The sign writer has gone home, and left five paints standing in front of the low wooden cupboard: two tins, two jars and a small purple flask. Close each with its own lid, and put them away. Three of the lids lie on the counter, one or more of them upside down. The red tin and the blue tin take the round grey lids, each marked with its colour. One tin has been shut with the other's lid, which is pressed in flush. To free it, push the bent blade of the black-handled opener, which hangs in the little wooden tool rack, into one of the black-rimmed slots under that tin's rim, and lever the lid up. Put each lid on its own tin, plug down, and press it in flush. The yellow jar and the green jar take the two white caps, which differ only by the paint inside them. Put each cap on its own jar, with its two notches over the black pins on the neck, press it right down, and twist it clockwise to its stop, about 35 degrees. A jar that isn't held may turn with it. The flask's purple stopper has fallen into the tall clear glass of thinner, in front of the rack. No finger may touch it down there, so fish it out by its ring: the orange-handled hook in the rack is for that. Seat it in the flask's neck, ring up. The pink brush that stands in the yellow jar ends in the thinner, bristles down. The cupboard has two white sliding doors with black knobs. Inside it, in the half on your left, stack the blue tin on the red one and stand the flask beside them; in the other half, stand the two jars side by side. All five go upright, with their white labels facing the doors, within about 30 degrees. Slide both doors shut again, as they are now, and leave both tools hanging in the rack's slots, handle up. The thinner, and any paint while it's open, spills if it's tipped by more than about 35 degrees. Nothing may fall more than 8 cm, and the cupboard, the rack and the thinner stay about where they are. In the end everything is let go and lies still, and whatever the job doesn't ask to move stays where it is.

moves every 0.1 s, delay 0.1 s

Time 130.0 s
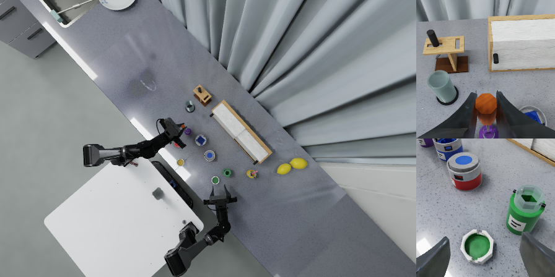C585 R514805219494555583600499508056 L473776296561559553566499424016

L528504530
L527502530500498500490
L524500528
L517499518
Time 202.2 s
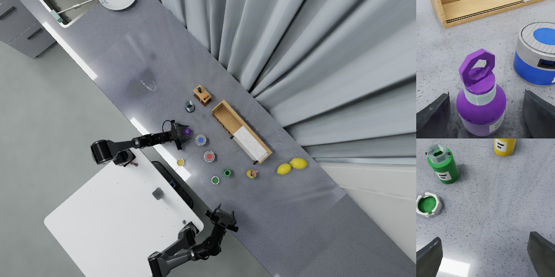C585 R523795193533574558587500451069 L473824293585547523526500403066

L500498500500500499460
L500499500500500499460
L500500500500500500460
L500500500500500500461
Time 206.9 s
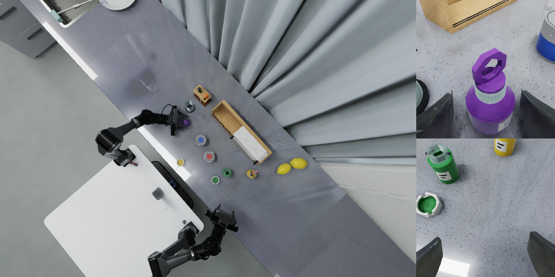C585 R523795193533574558587500451069 L471824307589546495495500400060

L501497499500493498500
L502496500501486497500
L500497501501481497500
L499498502501480498500
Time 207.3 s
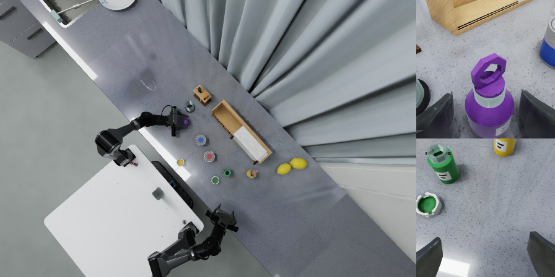C585 R523795193533574558587500451069 L471823307590544502503499400060

L497499502501481498500
L497500501501482498500
L497500500501483498500
L497499499501484498500
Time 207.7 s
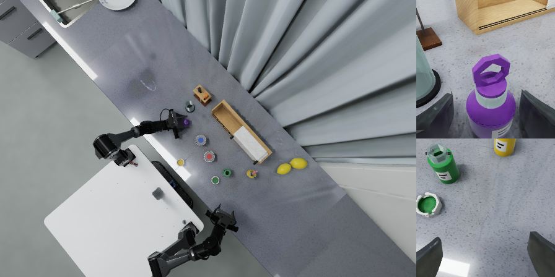C585 R523795193533574558587500451069 L471824308588542522525498403060

L498496498502486497500
L499493498503487496500
L500496498503487497500
L499499498503487498500
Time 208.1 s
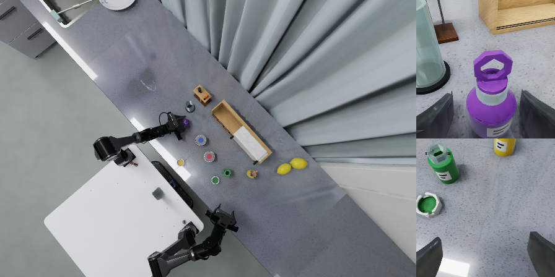C585 R523795193533574558587500451069 L471824308583541538543497410060

L500496499504486498500
L502494500505486497500
L502495500506485497500
L502494500506485498500
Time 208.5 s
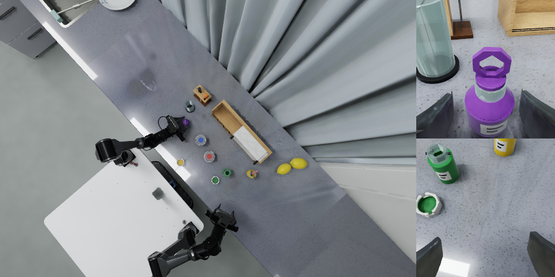C585 R523795193533574558587500451069 L470824308575539552559495419060

L502493500507485498500
L502493500507485499500
L503493499507486499500
L503493499507487499500
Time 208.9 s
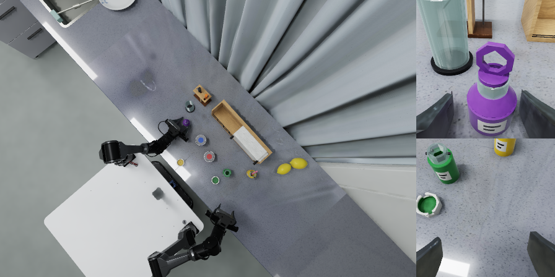C585 R523795193533574558587500451069 L470825309563537568574495433060

L503493498507488500500
L503493498507489500500
L504494498507495502500
L504495499508500503500
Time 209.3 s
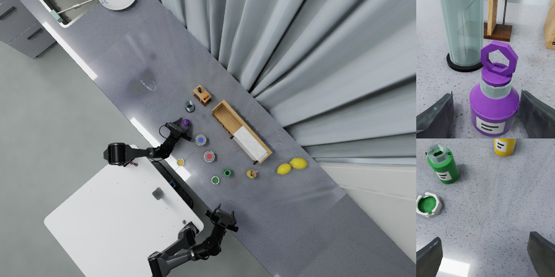C585 R523795193533574558587500451069 L469825309550535579586495449060

L505494499508504503500
L507493497507506502500
L508493497506506502500
L508493497506506502500
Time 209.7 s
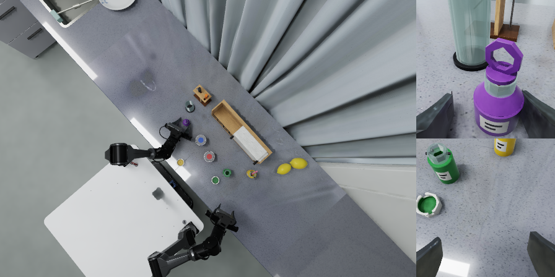C585 R523795193533574558587500451069 L468825310547535581587496451060

L508493497507506502500
L508493497506506502500
L507494497506506502500
L506495497504505501500
L504497498503503501500
hold
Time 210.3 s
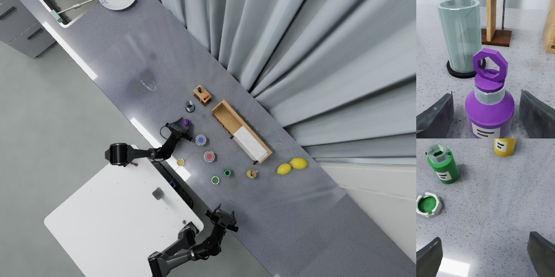C585 R523795193533574558587500451069 L470823309550532580585499447060

L499501499501500501460
L499501500500500500460
L499501500500500500460
L499501500499500500461
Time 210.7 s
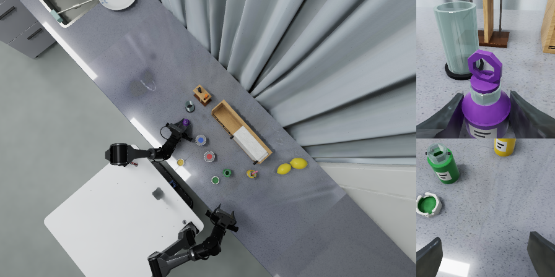C585 R523795193533574558587500451069 L470823309551531580585500447040

L499501500499500500461
L499501500499500500461
L499490500
L499479500
L499480500
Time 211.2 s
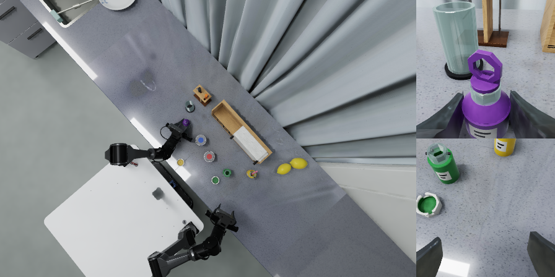C585 R523795193533574558587500451069 L470823309551532580584501446040

L500483501
L503487502500499497490
L504489501500499496490
L504488501500499496490
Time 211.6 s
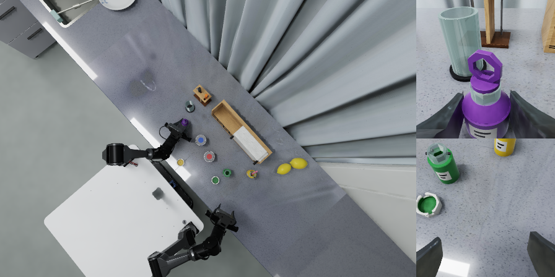C585 R523795193533574558587500451069 L469821309550533580584503446040

L504489501500499496490
L503490501500500497490
L502493501
L501496500
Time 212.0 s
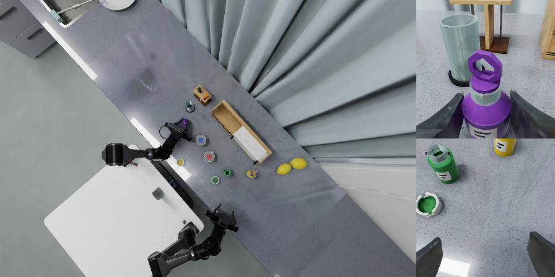C585 R523795193533574558587500451069 L470819309550532580585501447040

hold
hold
hold
L519488499
L537476498500500501490
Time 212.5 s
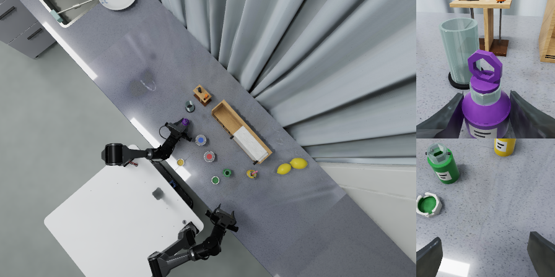C585 R523795193533574558587500451069 L470817309551531580584500447040

L545475497
L544482495500502503490
L542488493500503503490
L529495493500503503490
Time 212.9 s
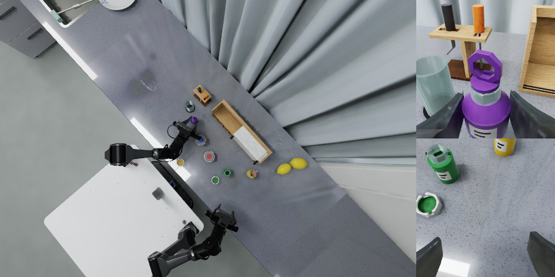C585 R523795193533574558587500451069 L484808309549530581586499448040

L532502492500503502490
L538507492500503502490
L542507492501502501490
L529504492
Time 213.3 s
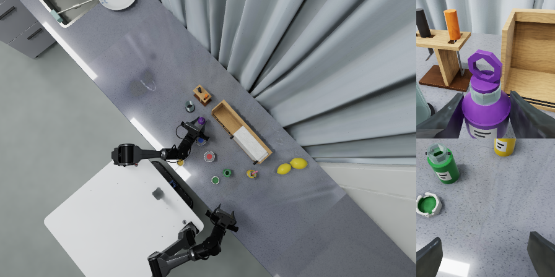C585 R523795193533574558587500451069 L494808308549532581586501449040

L523505492501503500490
L521505492500504499490
L522505491500505499490
L520505491500505499490
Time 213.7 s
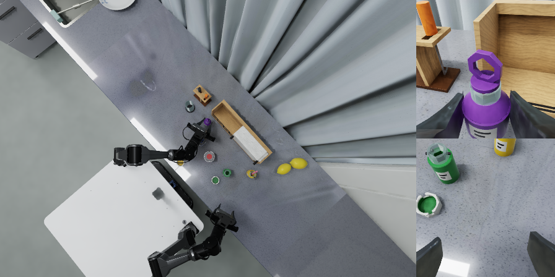C585 R523795193533574558587500451069 L501812308548532582586502449040

L518503491500505498490
L516501491500505498490
L515499491500505498490
L515497491500505498490
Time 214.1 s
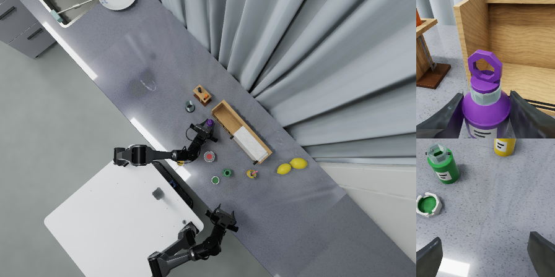C585 R523795193533574558587500451069 L505816307548532582586502449040

L515497491500505498490
L515498491500505498490
L513498491500505498490
L510497491500505498490
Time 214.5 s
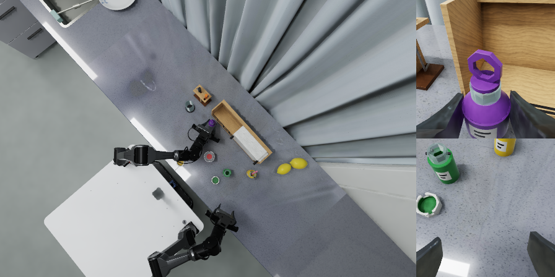C585 R523795193533574558587500451069 L507816307549532582586501448040

L508496491500505499490
L508496492500505499490
L508496491500505499490
L507496491500505499490
L507496492500505499490
L506497494500504499490
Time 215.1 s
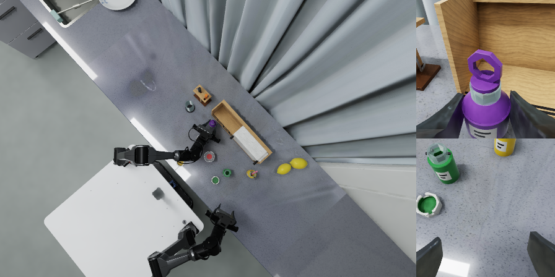C585 R523795193533574558587500451069 L508816306550532581585501447040

L503497496
L500497499
L498498502
L498498502
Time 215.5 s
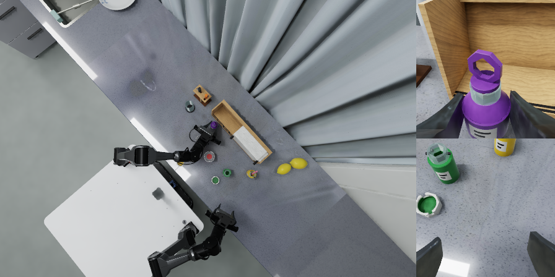C585 R523795193533574558587500451069 L510816304553532579583501444040

L498498502
L498498502
L498498502
L499499502
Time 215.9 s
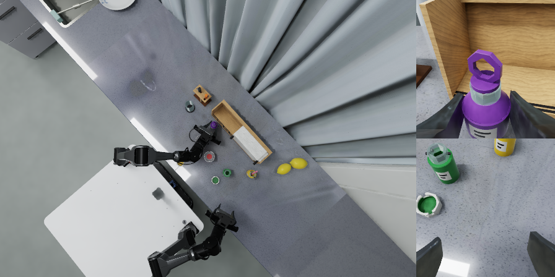C585 R523795193533574558587500451069 L510816304553532579583501444040

L499499502
hold
L508502513499500500490
L516505524498500501490
L516505522
L517508523
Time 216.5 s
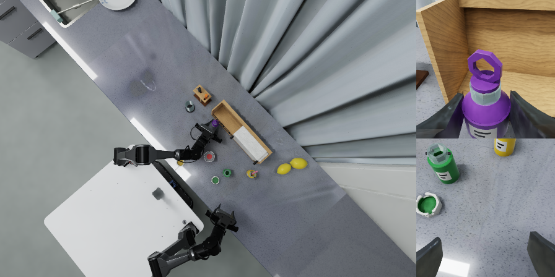C585 R523795193533574558587500451069 L512816308553532579583499444040

L518509521
L519507518
L516506517
L514505514
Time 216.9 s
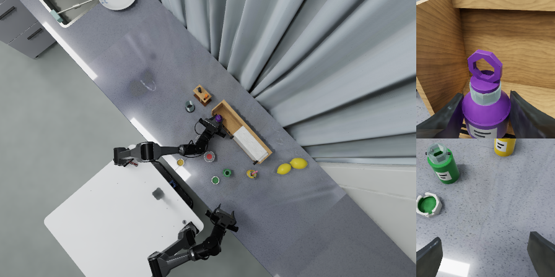C585 R523795193533574558587500451069 L517818315552532579583500445040

L512504511
L511503509
L510502507
L509501505
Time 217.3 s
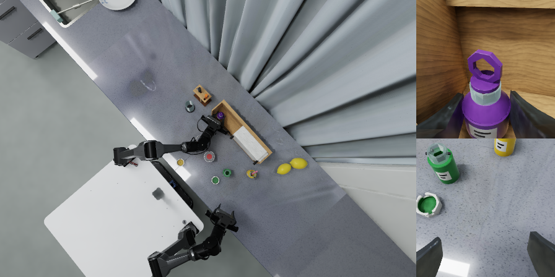C585 R523795193533574558587500451069 L520819318552533579584501445040

L508502504500502499490
L508503504500501498490
L509503505
L508500504
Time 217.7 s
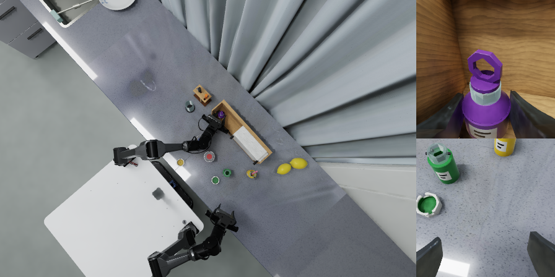C585 R523795193533574558587500451069 L521821320551532580584502445040

L506500503
L505500501
L505500501
L505500501
L505500501
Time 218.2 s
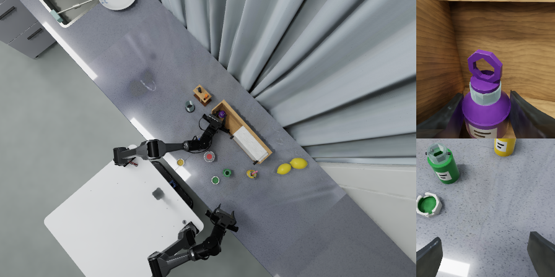C585 R523795193533574558587500451069 L522821321551532580584501446040

L504500500
L503500500
hold
hold
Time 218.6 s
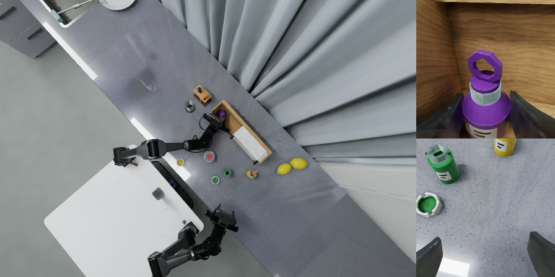C585 R523795193533574558587500451069 L523821321552532579583500445040

hold
hold
L500500499501500500514
L500500499501500500509
L500500499501500500507
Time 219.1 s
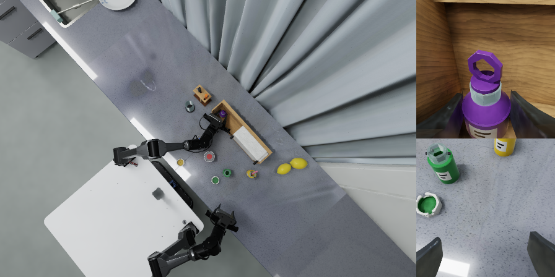C585 R523795193533574558587500451069 L523821321553532579583500445045

hold
hold
hold
hold
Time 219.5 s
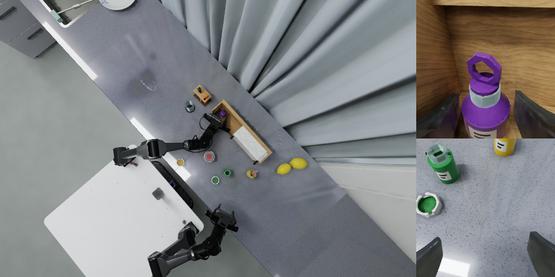C585 R523795193533574558587500451069 L523821321553531579583500444049

L499501501
L491494491500499500500
L484486480499498499500
L476485471
L473484466
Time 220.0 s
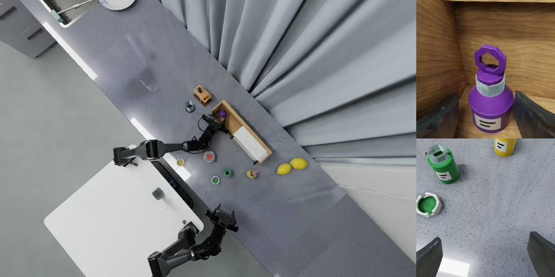C585 R523795193533574558587500451069 L520820318552532580584501445049

L472488466
L476486467501502498500
L480481466502504497500
L484480468502505496500
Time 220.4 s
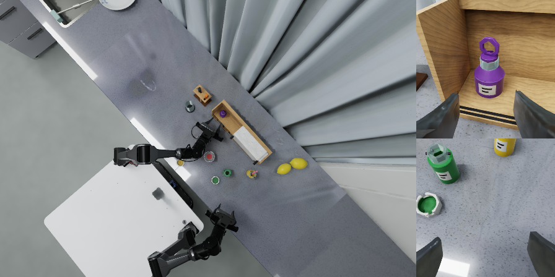C585 R523795193533574558587500451069 L512815307554531579583498444049

L490481466501508496510
L494484463501511496510
L497487460501513497505
L496492457501515498508
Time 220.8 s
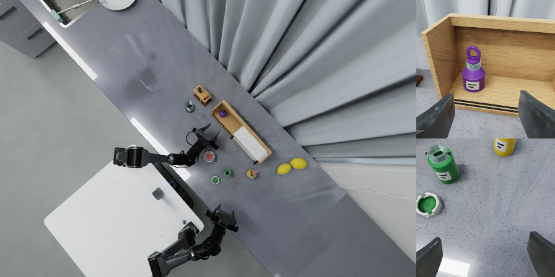C585 R523795193533574558587500451069 L509807295563527573577494436058

L493497456501515499508
L490500458501514500500
L488503458501514501508
L485505459501515501508
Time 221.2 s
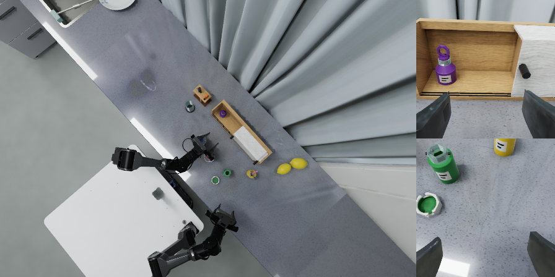C585 R523795193533574558587500451069 L507804281576525560564492423067

L485507461501514502500
L482511462501513502508
L481514464501513503508
L480515468500511503500
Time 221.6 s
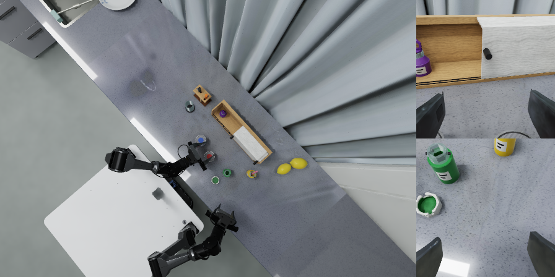C585 R523795193533574558587500451069 L502804267585525546549493413078

L485514479500507503500
L487516487502504504506
L489519492503503504506
L489521494503502504500
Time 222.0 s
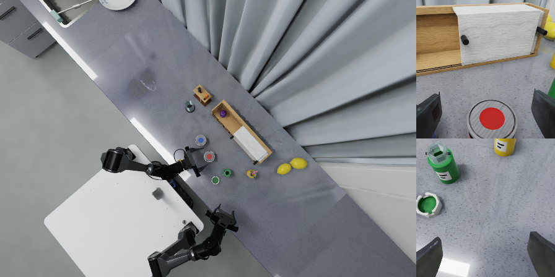C585 R523795193533574558587500451069 L498806258589527536538494408084

L490520495503501504500
L491517497502500503500
L492515499502500503500
L493514500502499503500
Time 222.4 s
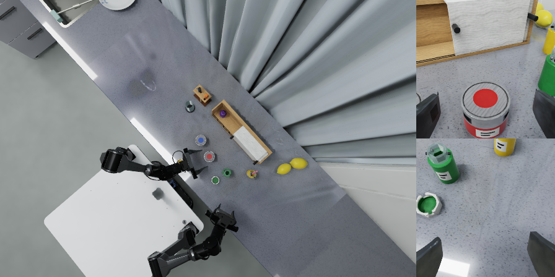C585 R523795193533574558587500451069 L495810255590529532534497406085

L493514500502499503500
L493515501502499503500
L494514502502498502500
L496511503502498502500
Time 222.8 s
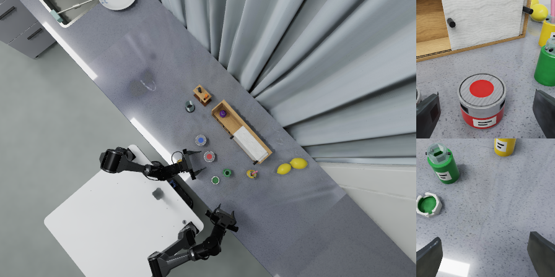C585 R523795193533574558587500451069 L493812254590531529531499405085

L497509504502497501500
L497509505501497501500
L497509506501496501500
L497509506501496501500
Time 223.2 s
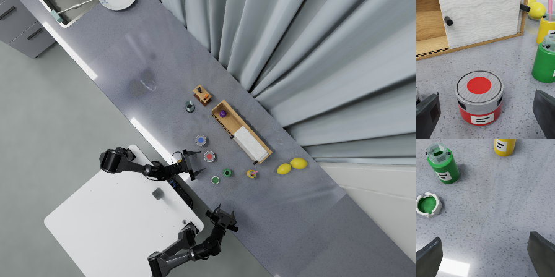C585 R523795193533574558587500451069 L493812253591531529530499405085

L498507506501496501500
L499507506501497501500
L499506504
L499504502
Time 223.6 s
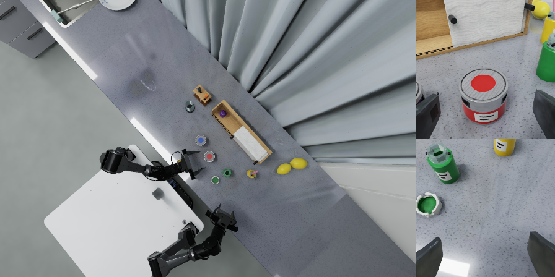C585 R523795193533574558587500451069 L493813254590531531533500405085

L500502501
hold
hold
hold
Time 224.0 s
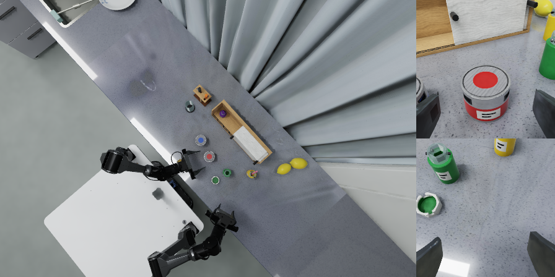C585 R523795193533574558587500451069 L492814254590531532533500406085

hold
L512507506
L523515512500499499500
L523512510
L522506509
L521502507
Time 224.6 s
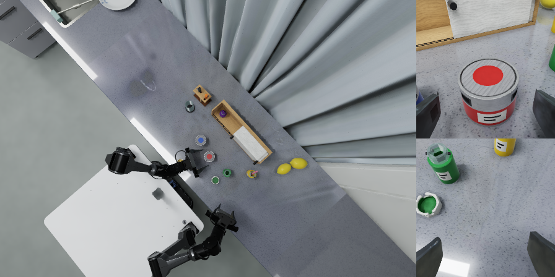C585 R523795193533574558587500451069 L497820257589533533534501406085

L521500507
L520500506
L513497502
L506493499
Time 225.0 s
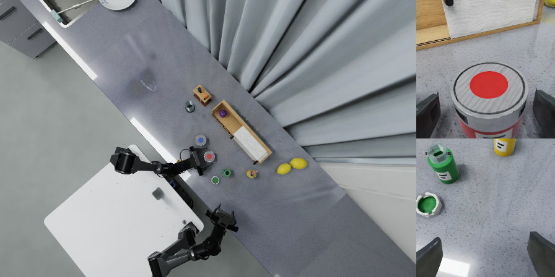C585 R523795193533574558587500451069 L503823259589532533534502406085

L503491499
L502490499
L502490500
L503490500
L502490500
L502490500
L502491500
L502491500
L502493500
